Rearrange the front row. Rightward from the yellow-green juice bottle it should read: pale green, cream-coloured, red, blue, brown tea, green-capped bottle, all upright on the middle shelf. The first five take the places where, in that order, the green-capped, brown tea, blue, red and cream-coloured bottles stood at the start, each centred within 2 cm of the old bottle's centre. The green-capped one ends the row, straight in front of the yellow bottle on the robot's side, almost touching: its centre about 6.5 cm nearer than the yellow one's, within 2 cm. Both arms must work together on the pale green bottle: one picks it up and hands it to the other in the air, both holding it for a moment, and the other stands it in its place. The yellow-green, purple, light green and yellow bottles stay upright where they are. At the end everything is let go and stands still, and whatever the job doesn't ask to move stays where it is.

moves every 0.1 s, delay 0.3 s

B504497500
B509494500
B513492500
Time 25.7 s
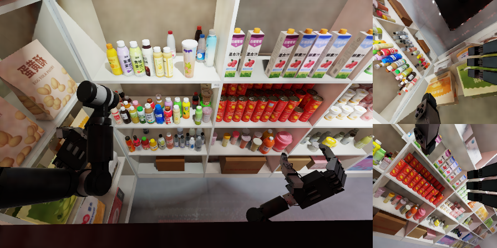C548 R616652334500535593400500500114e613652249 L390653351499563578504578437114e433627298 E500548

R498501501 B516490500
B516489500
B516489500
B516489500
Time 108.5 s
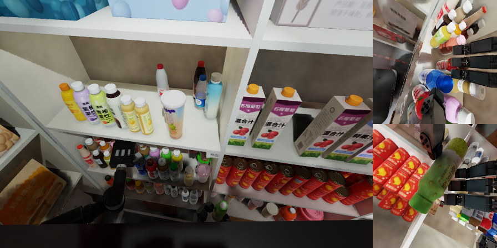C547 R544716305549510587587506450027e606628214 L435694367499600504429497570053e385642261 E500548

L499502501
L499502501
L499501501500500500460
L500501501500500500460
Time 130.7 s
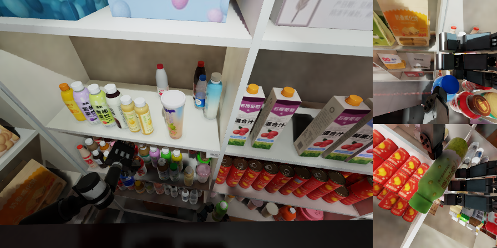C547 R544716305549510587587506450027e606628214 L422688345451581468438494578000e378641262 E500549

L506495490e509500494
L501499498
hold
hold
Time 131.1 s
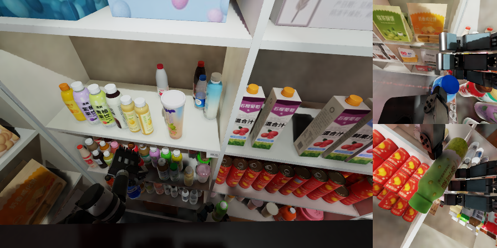C547 R544716305549510587587506450027e606628214 L432680330458581458430500571000e394643253 E500548

hold
L502502504501499500500e504500501
L508506514502498501500e512500505
L515510526504498502500e522500510
L520513534505498502500e529499514
L524516536504498502500e533497516
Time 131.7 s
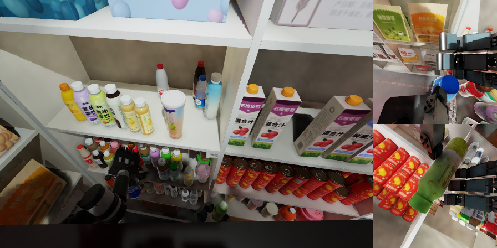C547 R544716305549510587587506450027e606628214 L433681331458581459429499570000e396643254 E500548

L526518534503499502500e535495517
L525518528e530494515
L521514521e525494512
L514509512e515496507
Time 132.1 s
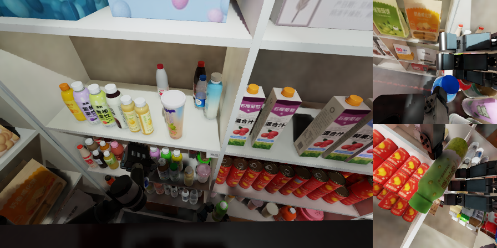C547 R544716305549510587587506450027e606628214 L442687345457582462427493568000e407642259 E500548

L505503504e505499502
hold
hold
hold
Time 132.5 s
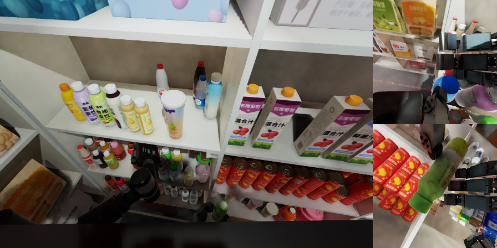C547 R544716305549510587587506450027e606628214 L449692353457582463427492568000e417640264 E500548

hold
L501501505500499499500
L501502509500496499500
L502502512
L503501513e497498522
L503501512e494498524
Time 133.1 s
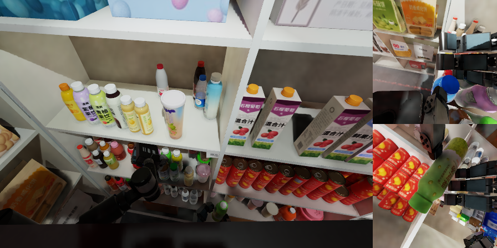C547 R544716305549510587587506450027e606628214 L449693354458583462426493567000e417640266 E500548

L502501511
L501500510
L501502506
L501504502
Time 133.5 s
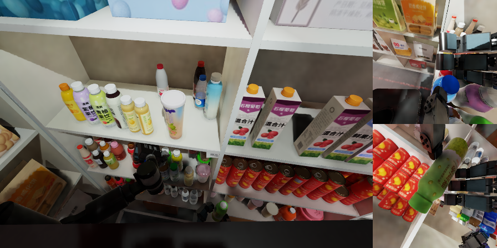C547 R544716305549510587587506450027e606628214 L450694359459583462425493565000e418638273 E500548

L501502500500501500540e494500508
L500501500500501500540e494500508
L499501500500500500525
L500501500500500500511
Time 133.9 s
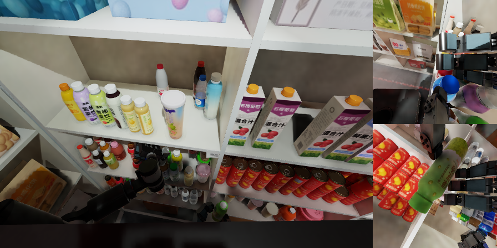C547 R544716305549510587587506450027e606628214 L451694361458583462425492565014e418638275 E500548

hold
hold
hold
hold
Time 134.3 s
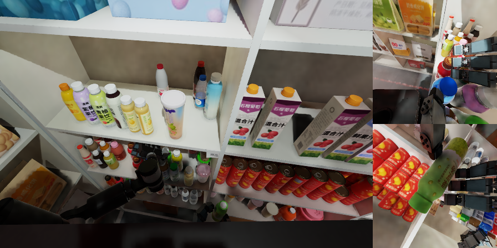C547 R544716305549510587587506450027e606628214 L451694362458583462425492566054e417638277 E500548

hold
L501497501
L502494502
L501490500
L500487498
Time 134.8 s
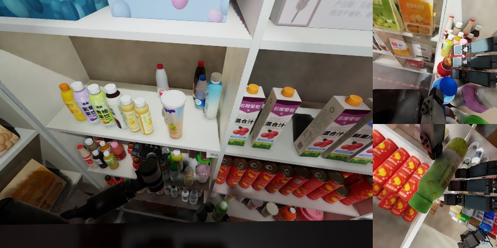C547 R544716305549510587587506450027e606628214 L451694362458583462425492566053e417638277 E500548

L499487497e494501506
L499488496e493500508
L499491498
L500497499
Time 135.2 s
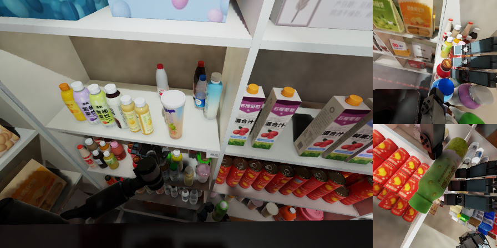C547 R544716305549510587587506450027e606628214 L451689361458583462425492566053e417638277 E500548

hold
hold
hold
L500500500502504502500e496503495
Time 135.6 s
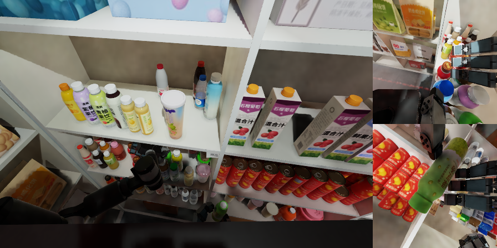C547 R544716305549510587587506450027e606628214 L451687360459583462425492566053e415638278 E500548

L502500496505515508500e485508483
L507498489507527514500e472512470
L514494479509534517500e464512462
L521491470511535517500e461509459
L522490467510530514500e467505465
L514493475506519509500e478502477
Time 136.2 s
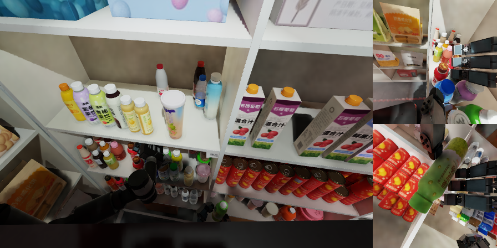C547 R544716305549510587587506450027e606628214 L453685357438577484449477583053e407641270 E500549

L506498489502507503500e492500491
hold
hold
hold
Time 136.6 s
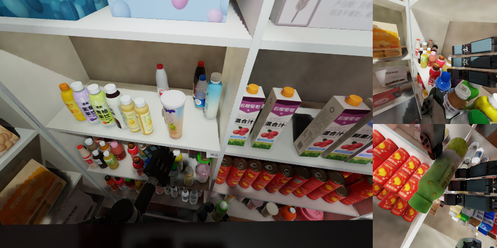C547 R544716305549510587587506450027e606628214 L461682346426565517487461591053e396643258 E500549

hold
L509502503499503498500e500500506
L534506508497510493500e500500520
L561510512494518487500e501498537
L575513511491524484500e501494550
L576511507488526483500e500489557
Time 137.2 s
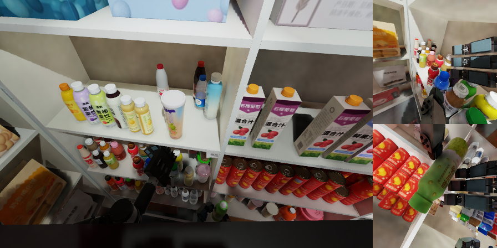C547 R544716305549510587587506450027e606628214 L464682347429568520490462592053e395643261 E500548

L565508502485524485500e500485557
L549504499484520488500e500482552
L533501498486514491500e499483541
L518499499491508494500e499489525
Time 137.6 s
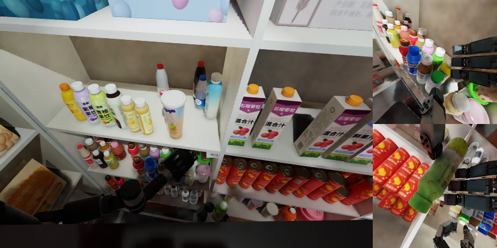C547 R544716305549510587587506450027e606628214 L495688351457586527515478596053e395640280 E500548

L505498501497503498500e499496509
hold
hold
hold
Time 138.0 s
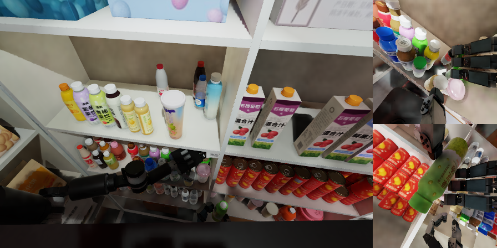C547 R544716305549510587587506450027e606628214 L507688350472594518530491595053e395635295 E500548

hold
L499504501
L498507502
L498504502
L499504501
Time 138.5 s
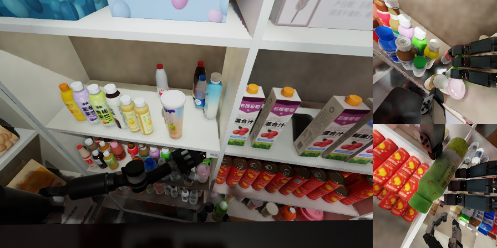C547 R544716305549510587587506450027e606628214 L507688350472594518530491595053e395634295 E500548

L499506501e503506487
L499507501e503506486
L500506499
L499505499
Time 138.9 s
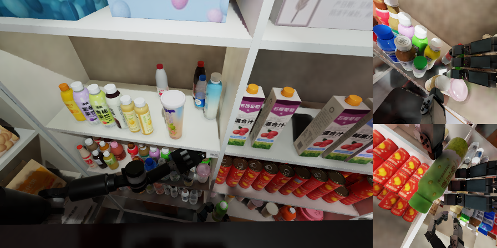C547 R544716305549510587587506450027e606628214 L506690351471594518530491595053e395635293 E500548

L499505500
L500504500
L500502501
L500502502
